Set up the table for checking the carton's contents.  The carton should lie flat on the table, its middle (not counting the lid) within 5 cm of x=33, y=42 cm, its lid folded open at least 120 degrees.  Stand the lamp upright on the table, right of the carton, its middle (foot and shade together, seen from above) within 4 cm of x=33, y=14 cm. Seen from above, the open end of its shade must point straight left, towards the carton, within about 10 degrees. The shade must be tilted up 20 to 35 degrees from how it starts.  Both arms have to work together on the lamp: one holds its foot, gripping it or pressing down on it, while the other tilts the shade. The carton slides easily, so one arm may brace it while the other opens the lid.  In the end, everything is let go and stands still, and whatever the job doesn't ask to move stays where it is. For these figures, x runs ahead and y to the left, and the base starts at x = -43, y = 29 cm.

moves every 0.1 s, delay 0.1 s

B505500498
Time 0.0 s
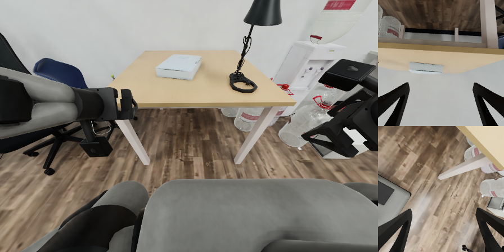C546 R582550296501582557579464550089e609526199 L455550315502562579400505498089e421565222

B510500497
B514499496
B518499495
B518499495
B519499495
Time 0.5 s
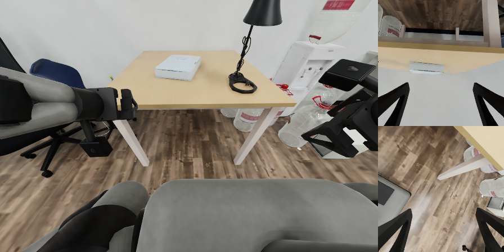C546 R576548298501582557579464550089e604523200 L450548317502562579400505498089e415563223

B519499495
B519499495
B519498495
B518498495
B518498495
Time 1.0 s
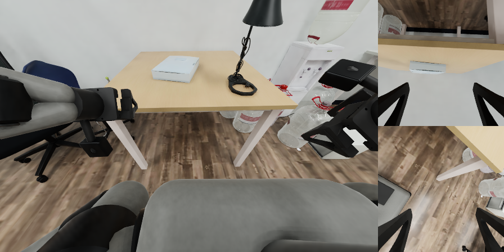C546 R577545296501582557579464550089e604521198 L450545315502562579400505498089e416561221

B518498495
B519498495
B519498495
B519498495
B519498495
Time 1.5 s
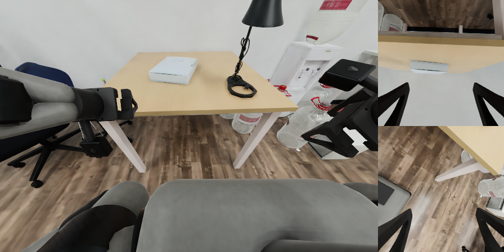C546 R577545298500582557578464551089e605520201 L450545317501562579400505498089e416560223

B519498495
B519498495
B519498495
B518499496
B518499496
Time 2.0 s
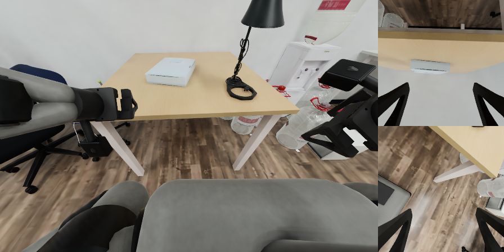C546 R577548300501582557579464550089e604524202 L451548320502562579400505499089e416564227

B518499495
B518498495
B519498495
B519498495
B519498495
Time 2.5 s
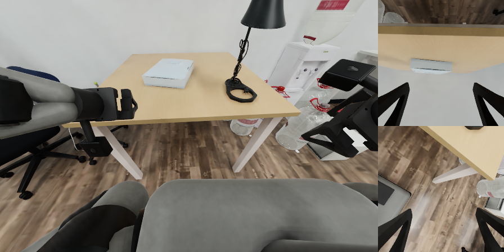C546 R577548297501582557579464550089e604524200 L450548317502562579400505498089e416564223

B519498495
B519498495
B519498495
B519498495
B518498495
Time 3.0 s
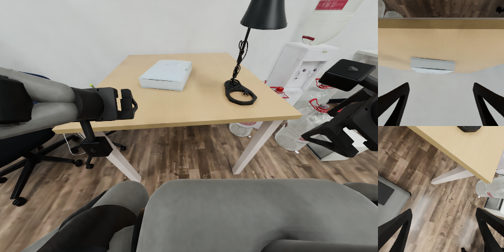C546 R574550297501582557579464550089e602526200 L447550316501562579400505498089e413566222

B518498495
B518498495
B519498495
B519498495
B519499495
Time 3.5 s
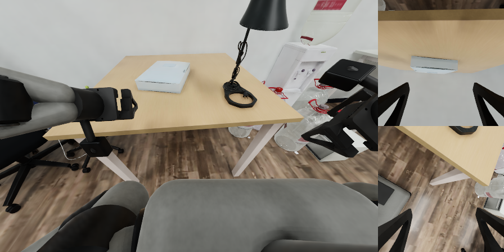C546 R576551298501582557579464550089e603526200 L449551317502562579400505498089e415566223

B519499495
B514499497
B509499498
hold
hold
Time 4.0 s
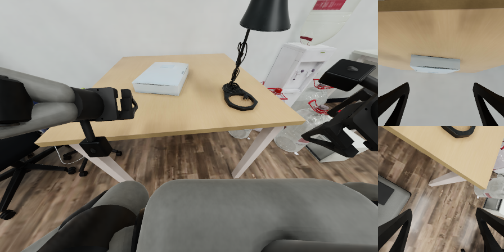C547 R579549295500582557578464551089e607525197 L452549313501562579400505498089e419564219

hold
hold
R497501503500500501460 L499500503499499498460
R493501506501499502460 L497501506498498496460
R487502513502498503460 L495502512497496492460
R484503517502498504460 L492503517496494489460e496503514
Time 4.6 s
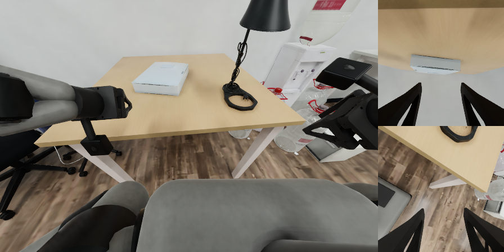C547 R577549296498581559578465551046e607523198 L452549315503563578400509496046e418564220

R479506521501498505462 L490503521495493487462e494503517
R476506524501498506478 L490498523496492486479
R484505515500499503500 L493497515498495491500
R485506515500498503500 L494501516496495490500
R478506522502497506500 L492501522495493486500
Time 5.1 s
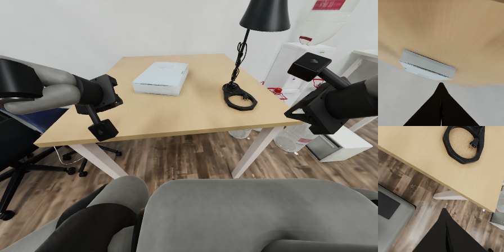C547 R567550306489578562579469553000e607511205 L448551324508568573405528484000e416564226

R484506516501498504500 L493501517496495489500
R484507515500499503500 L494501516496495490500
R479505521502499505500 L492502522495493487500e495498514
R484506515500498504500 L493502517496495490500e497500512
R484505515500498504500 L493496516498495491500
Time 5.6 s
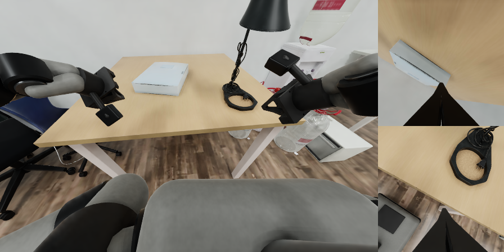C547 R556552315480574564579474555000e606501215 L444554333516572568416545471000e413561231

R478503523502498506500 L489496521497492486500
R483506516501498503500 L492501517496494489500
R483505516501498503500e491484521 L495500516496495490500
R478503522503498505500e489482527 L493500522495494486500
R484504516502498503500 L493501517496495490500
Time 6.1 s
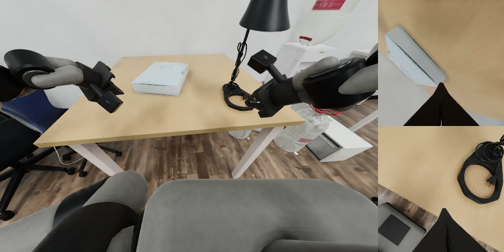C547 R547554325472570565579479557000e603494226 L440554342522573565430558459000e412558235

R482503516502498504500 L494499516497495490500
R478504523502498506500 L494499521496493486500
R482504516501498503500 L492501518496494490500
R482506515501498503500 L494500517496495490500
R478504522502498506500 L493498522496494486500
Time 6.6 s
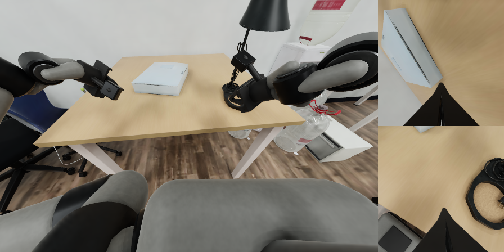C547 R538555333464566566578482560000e599489239 L436555350530572562447567448000e410554240

R483504517501498504500e488492523 L492501517496495490500
R482506516501498504500e486493523 L494500517496495490500
R477504521503497505500 L493499522495493487500
R480502516502498504500 L492500518496494491500
R481506515500498504500 L494499517497495490500
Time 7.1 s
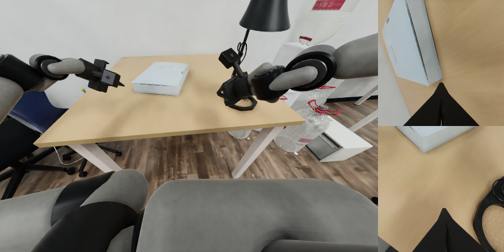C547 R528556343456559568577486562000e594487252 L432556360539570560468571438000e409548246

R476504522502497506500 L493498522496493486500
R481503517502498504500e485498521 L491502517496493490500
R482507514501498504500e483498520 L493500517496494491500
R477504521502497505500 L492499523496493487500
R480501517502497504500 L491501518496494491500
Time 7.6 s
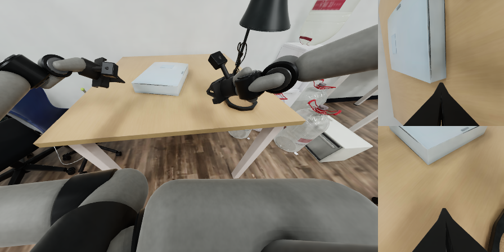C547 R519558352450553568576490564000e589487264 L429557368547565560490571430000e410542252

R479507514501497504500 L493500517496495491500
R475506520502497506500 L492499523495493487500
R480505516501498505500e483503519 L492501517496494491500
R480505514501497504500e481503517 L495501517497496491500
R476504520502497505500 L492503522495494487500
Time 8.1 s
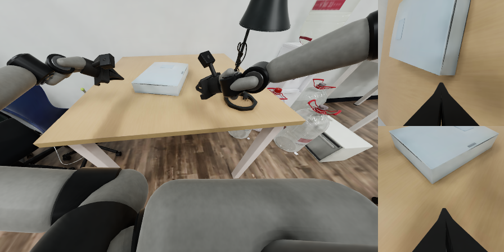C547 R509560361443547568575495566000e583491275 L424557378553560560511566425000e412535261

R481500517502498505500 L492505517495494492500
R482508515501497505500 L496505517495495491500
R479506522502496506500 L492505522494493486500
R481509528502497505500e482516523 L490511524493492485500
R484508524501498503500e482513518 L497516520493494487500e516501528
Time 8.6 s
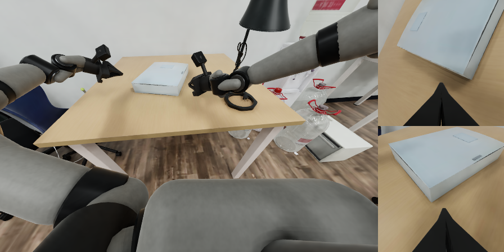C547 R500561372437539567572498569000e577496284 L419556388558550564536554424000e417531272

R489507514 L500514513494496492500e512498519
R495507512500499501500 L503510510496497494500
R496506514 L505507510497497493500
R497505514500499502500 L503511509497497493500
R495504509 L503512506497497494500
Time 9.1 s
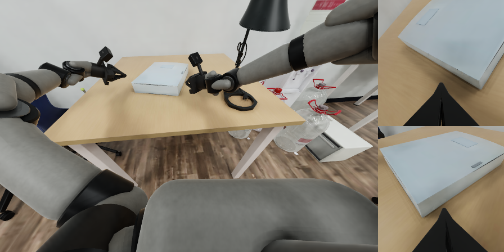C547 R497563381435536567572498570000e572501290 L419561395561545565550542424000e422532280

R496504506 L503508504497498496500e506494507
R497503506 L504503504498499496500e506491508
R497503506 L505502505499499497500
R497503506 L507500506500499497500
R496503505500499501500 L504504504499499497500
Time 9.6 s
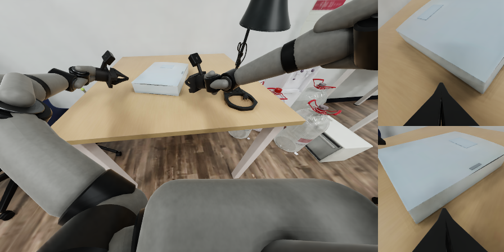C547 R497565385435535567571499570000e571503293 L420565397562543565556535424000e424532283

R496503505 L503506504499499497500
R497503503 L501504503e504497505
R498500501 Le503494503
R497499499 L502499500
R498500499 L503497500
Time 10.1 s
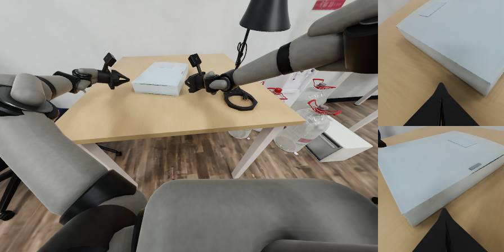C547 R496566387434535567571500570000e570505294 L420567398562542566559532425000e425532285

R498500500 L503497500
R498500500 L501498500
R498500499 L502498500
R498500500 L502498501
R498500499 L502498501
R498500499 L501499500
R498500499
R498500500
R498500500
R498500499
R498500499
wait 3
R494505505 L508501501
R490508509 L515503501
R489510509 L515503501
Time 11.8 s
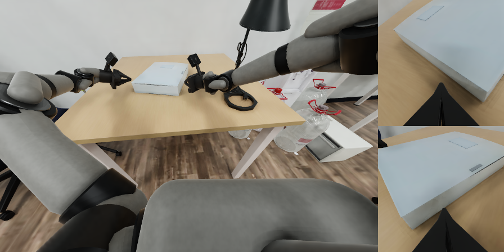C547 R495566388434535567571500570000e569506295 L424567398563542565558531425000e425531284

R492508504 L507500501
R493504502 L505498500
R493501502 L506499499e502489500
R492500502 L506500499e503488501
R493501502 L505499500
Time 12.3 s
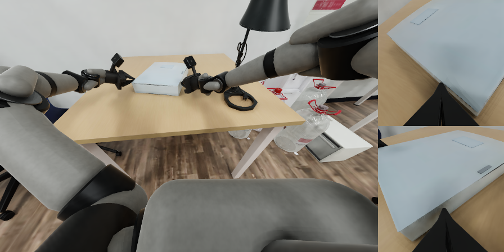C547 R491568390433535566570500571000e566509297 L428568398563542565557532424000e425527284

R496501501 L505498501
R493501500 L507499500
R491501500 L509499499
R489501499 L510498499
R490500497 L508499499
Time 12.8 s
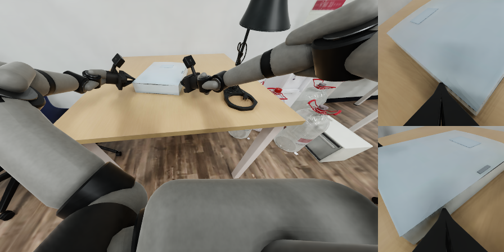C547 R491568392435535568572499569000e564509298 L429568398561542567559532426000e426525284

R488500495 L507499499
R489500495 L507499499
R489500495 L507499500
R489500495 L507500500
R488500495 L507499500
R489500495 L507499500
R489500495 L507499500
R489500495 L507499500 B497497506
R489500494 L507499500 B494495512
R489500495 L507499500 B491493517
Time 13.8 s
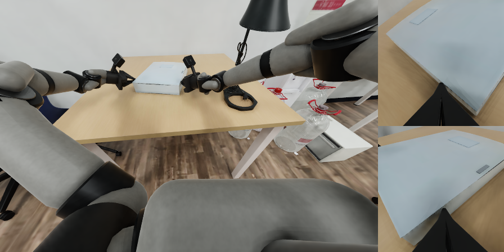C547 R491568392436535568572498569000e564510298 L429568398561542568560532426000e425524283

R488500495 L507499500 B489492518
R489500494 L507500500 B488492519
R489500494 L507499500 B488492519
R488500494 L507499500 B488492519
R488500494 L507499500 B488492518
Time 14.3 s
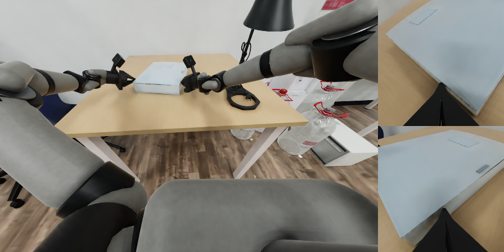C546 R488567396436535568572498569000e561508301 L426567401561542567560532426000e423523286

R488499494 L507499500 B489492518
R488499494 L507499500 B489492518
R488500494 L507499500 B489492519
R488500494 L507499500 B488492519
R488499494 L507499500 B488492519
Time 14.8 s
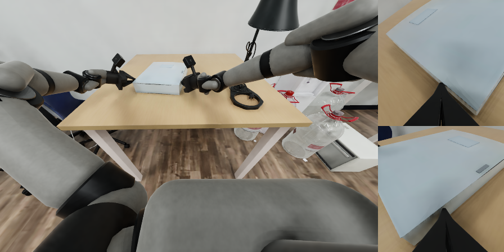C546 R486570395436535568572498569000e560511300 L424569400561542568560532426000e421526286

R488499494 L507499500 B488492519
R488499494 L507499500 B488492518
R489499494 L507499500 B488492518
R488499494 L507499500 B488492519
R488499494500497501500 L507499500 B488492519
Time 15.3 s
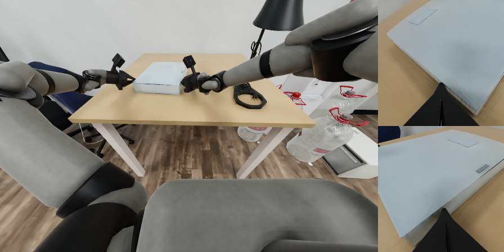C546 R489569394437535569573498568000e561510298 L427568400562542567559532426000e422525286

R488499494 L507499500 B491494513
R489500494 L507499500 B494495507
R489500494 L507499500
R488500494499497501500 L507499500
R489500494 L507499500
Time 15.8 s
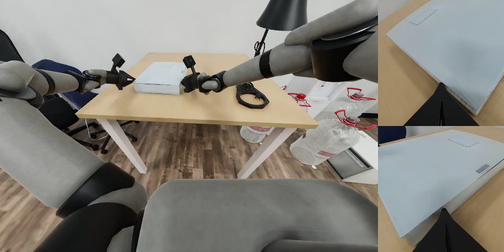C547 R489567398437535569573498568000e561508303 L427567404562542567559532426000e423523290

R489499494 L506499500
R488499494 L506499500
R490499498 L509499500
R492499502 L511499500
R495499495495496495500 L514499495500504500500
R495499485490494488500 L514499490500506500500
R500500473487493485500 L519500480500510499500
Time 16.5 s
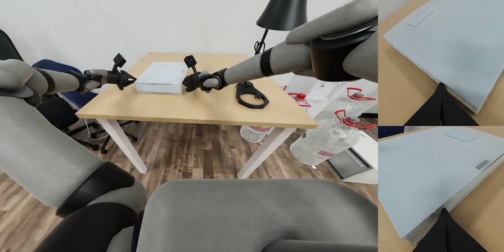C547 R492568399438542566572498569000e561507302 L430567403563542566557532425000e422522289

R504498466487493486500 L523500473500514500500
R505498463487493487500 L524500470499515500500
R505497464488493487500 L524499471499515500500
R504497464488493487500 L524499471500515499500
R504496465488494487500 L523500470500515499500
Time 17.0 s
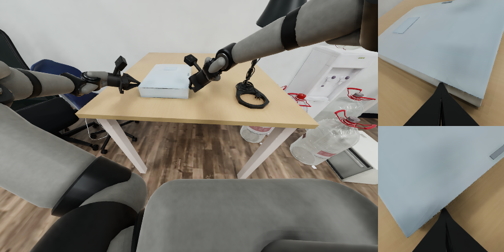C547 R501569386451572550567494574000e561495294 L439566391575542551540531414000e419519284

R504495465489494489500 L523500470500514499500
R504495466490494490500 L523500470500514500500
R501495473492495492500 L519500476500512500500
R496495479494495495500 L515500482500509499500
R489487487497496499500e498495495 L509499489500505499500
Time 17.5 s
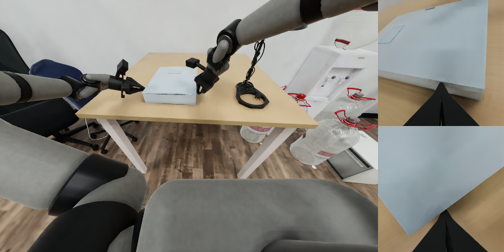C547 R510568373467588534562494578000e558487287 L447567379584542534522531408000e417518280

R484479492498497501500e498494495 L506500494500503500500
R481469496501497505500 L504499497e497504498
R480465498503498507500 L505499497e497504498
R477460497507499512500 L505500498
R475459494509500517500 L505500498
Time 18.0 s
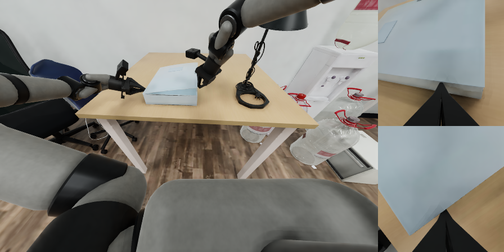C547 R510558371466587535563494578000e560484283 L448566377585542532520532407000e416519278

R478472494507499513500 L505500498
R478475491506498511500 L503500499
R478475490506499512500 L502499499
R478474489506499512500 L502499499
R483483492503498508500e512501497 L502499500
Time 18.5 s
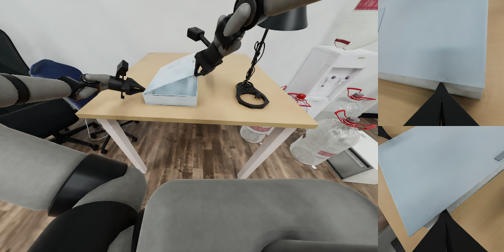C547 R505544370450573547565496576000e566481276 L448567377585543532519531407000e416519278

R485489492502498506500e512503500 L501499500
R487491493502499506500
R492497493501500505500
R494492497502501505500 L499499501
R495491498502501504500 L498500501
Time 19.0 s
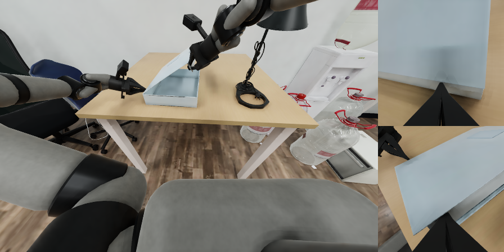C547 R499538368443565549564498577000e571481275 L449566376585543531518531407000e416519278

R496491498502501504500e510503501 L497500501
R496491498502501504500e511504502 L497500501
R498494499502501503500 L497500501
R500497500 L497500501
R502498500 L496500501
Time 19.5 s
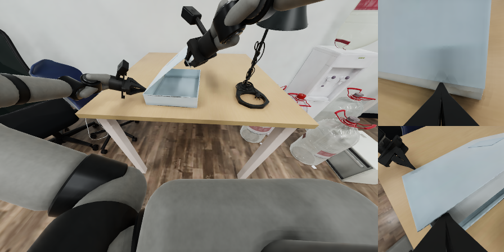C547 R496534366439561551564500576000e573482275 L449566376585542530517531407000e416519278

R502498500 L497501501
R502498501 L497501501
R502498501 L496500501
R502498501 L496500502
R502499501 L497501501
R502498501 L496501502
L496501502
L496501501
R506499500502501502500 L494500497502498500500
R512498499503501504500 L492499492503498500500
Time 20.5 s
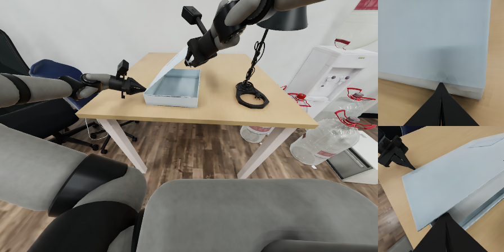C547 R496534366439560552565500576000e575482274 L449566376586542530517532407000e415519277

R523497497505502506500 L486496482505498500500
R534498497506504507500 L482493476507497501500
R534510498506502507500 L493488473512496501500
R528520500507500508500 L507482473515497501500
R519523498504499506500e521515501 L511481480512499501500
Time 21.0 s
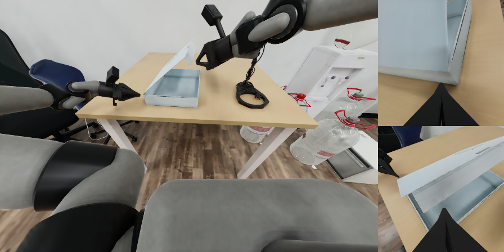C547 R507534365434545560566499575000e584484268 L445566363584541537518543411000e412514267

R514530498502499505500e517516507 L514483486512498502500
R510528501505498507500 L521488485513497503500
R509532500504497506500 L526493481512498503500
R505535500500498503500 L527491490512499502500
R495524502501498502500 L529490497513499502500
